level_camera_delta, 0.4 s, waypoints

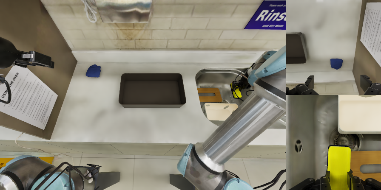R 633 803 479, 0 100 0, -100 0 3, 34. L -350 342 307, 2 88 47, -100 0 4, 87. Camera 932, -1 88 48, 100 1 0

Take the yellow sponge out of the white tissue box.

R500556506500500500466
